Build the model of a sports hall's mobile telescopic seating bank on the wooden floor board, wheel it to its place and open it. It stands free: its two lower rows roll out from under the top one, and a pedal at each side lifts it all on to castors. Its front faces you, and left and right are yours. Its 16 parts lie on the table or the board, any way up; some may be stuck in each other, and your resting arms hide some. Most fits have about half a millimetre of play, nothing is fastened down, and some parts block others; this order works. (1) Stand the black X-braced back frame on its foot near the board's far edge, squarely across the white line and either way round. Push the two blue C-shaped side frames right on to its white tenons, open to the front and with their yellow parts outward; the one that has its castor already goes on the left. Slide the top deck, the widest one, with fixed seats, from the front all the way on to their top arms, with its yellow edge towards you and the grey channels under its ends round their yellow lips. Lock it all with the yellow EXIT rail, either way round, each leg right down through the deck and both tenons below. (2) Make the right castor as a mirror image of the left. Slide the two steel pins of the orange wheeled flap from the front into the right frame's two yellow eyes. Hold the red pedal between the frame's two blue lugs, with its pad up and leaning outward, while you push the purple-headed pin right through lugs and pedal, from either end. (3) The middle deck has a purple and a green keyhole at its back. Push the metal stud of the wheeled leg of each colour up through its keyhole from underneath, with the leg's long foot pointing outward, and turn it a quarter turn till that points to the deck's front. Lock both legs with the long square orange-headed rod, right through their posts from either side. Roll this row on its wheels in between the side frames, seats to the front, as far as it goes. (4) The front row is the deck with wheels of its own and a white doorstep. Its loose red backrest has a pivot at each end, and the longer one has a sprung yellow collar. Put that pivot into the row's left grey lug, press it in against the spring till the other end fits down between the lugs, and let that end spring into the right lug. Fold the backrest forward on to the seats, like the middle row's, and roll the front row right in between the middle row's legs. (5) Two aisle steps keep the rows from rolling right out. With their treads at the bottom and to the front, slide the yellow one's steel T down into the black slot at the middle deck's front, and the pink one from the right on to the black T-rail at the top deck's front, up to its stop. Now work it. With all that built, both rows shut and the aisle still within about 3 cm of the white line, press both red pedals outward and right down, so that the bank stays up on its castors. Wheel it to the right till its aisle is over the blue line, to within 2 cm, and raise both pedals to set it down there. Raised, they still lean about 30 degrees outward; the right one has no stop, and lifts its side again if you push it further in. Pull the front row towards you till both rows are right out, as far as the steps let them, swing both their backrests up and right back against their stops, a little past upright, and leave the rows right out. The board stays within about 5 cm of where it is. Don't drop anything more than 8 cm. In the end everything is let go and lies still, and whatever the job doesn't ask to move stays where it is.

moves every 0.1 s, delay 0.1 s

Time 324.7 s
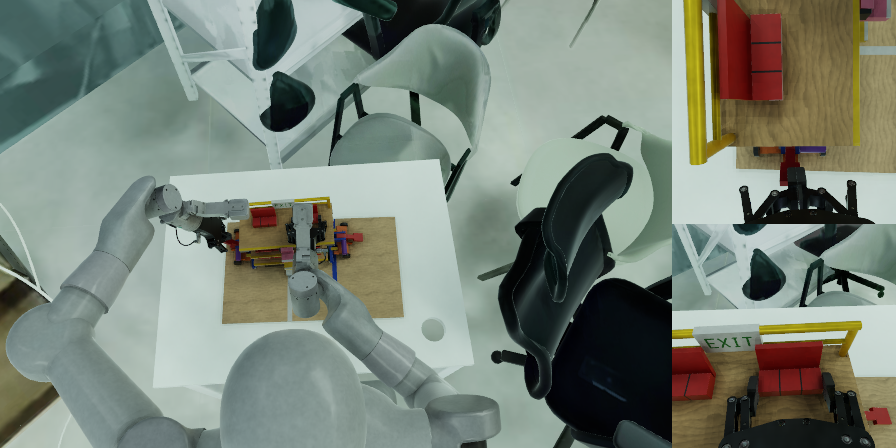C567 R480782373496550587600497507059e546768270 L431794366538592508510504401000e386709288

L504507503
L502504501
L501503499
L500502499
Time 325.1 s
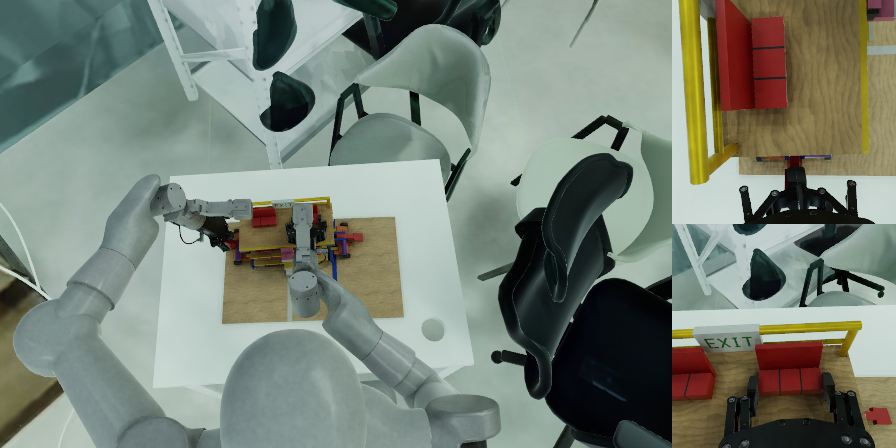C567 R480782373496550587600497507059e546768270 L433795367537593507508505400000e388710290

L500502499
L500502499
L500502499
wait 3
L501504500
L503507501
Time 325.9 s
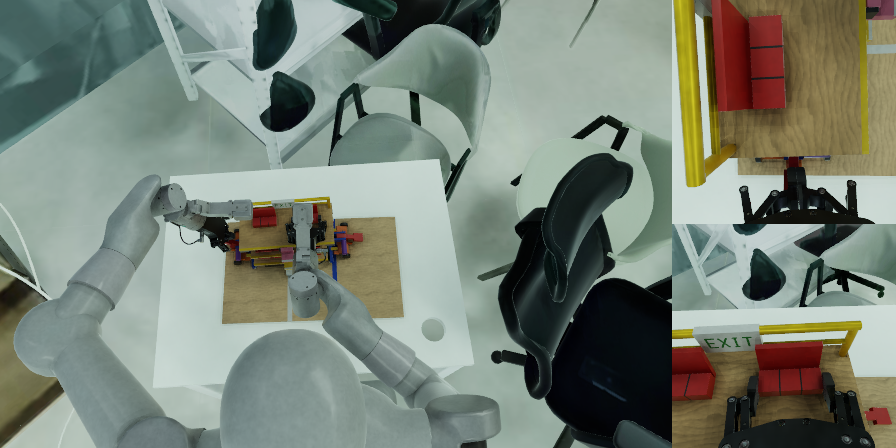C567 R480782373496550587600497507059e546768270 L433796367537593507508504400000e388710290

L504509501501501500500
L504509501
L502509501502500501500
L502509501
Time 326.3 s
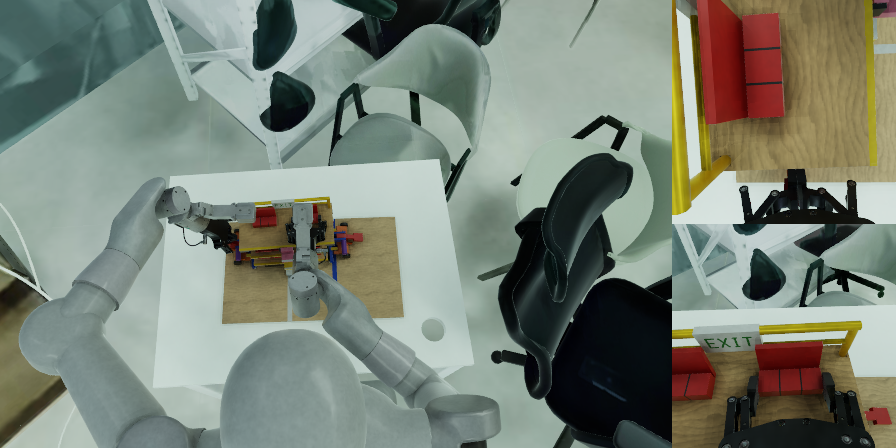C567 R480782373496550587600497507059e546768270 L434800367537593508507506400000e389711291

L498506499
L493503500
L490501501
L489500500
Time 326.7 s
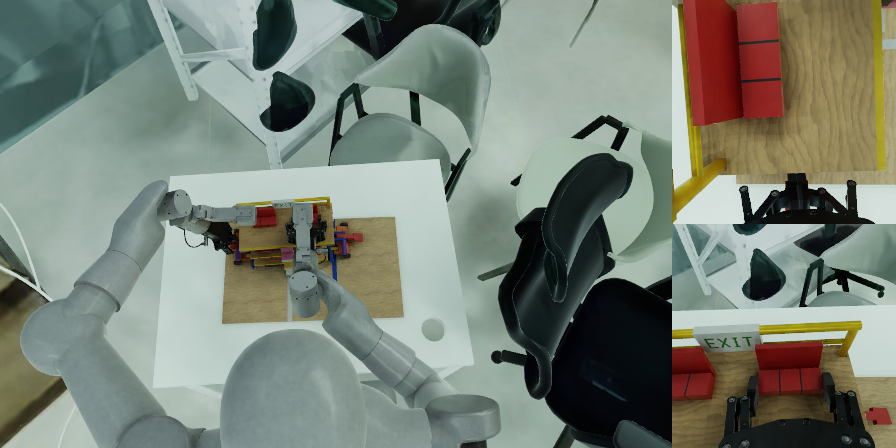C567 R480782373496550587600497507059e546768270 L433801367536593509507507400000e389712290

L489500499
L487500499
L485501500
L484502500
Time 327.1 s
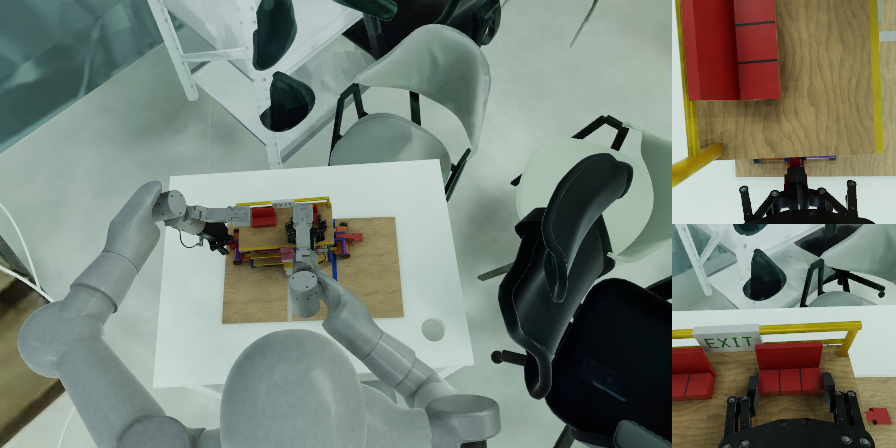C567 R480782373495550587600497507059e546768270 L430801367537592508506507400000e388712290

L484503500
L484505500
L485508499
R502501500 L485510499
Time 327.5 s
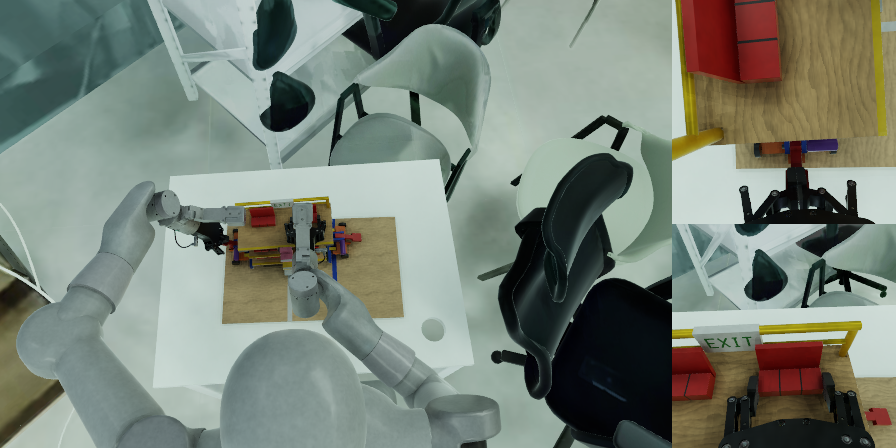C567 R480781373495549587600498507059e546768270 L428801367538592509506507400000e388712289

R502501500 L488512499
R502502500 L489513499
R502502500 L492513498e502500502
R502502499 L494513498e503500502
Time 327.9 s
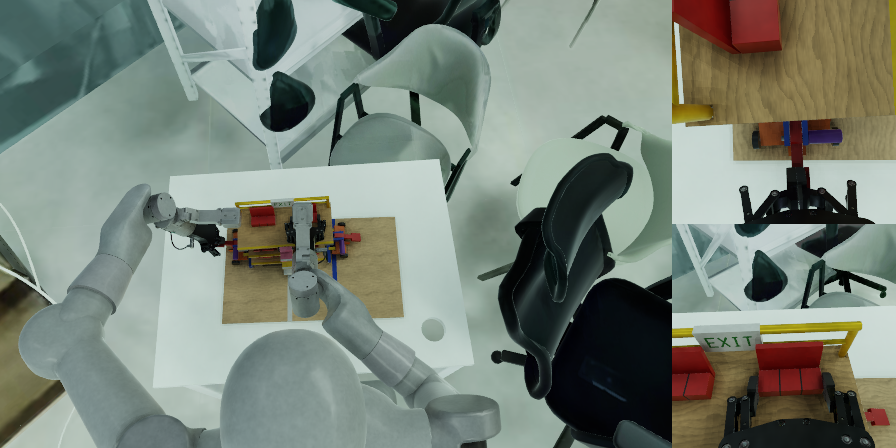C567 R480781373495549587600498507059e546768270 L424805367538592509507507400000e389714289

R502502499 L496513498
R502503499 L497513498
R502503499 L498509498
R502503499 L499508498
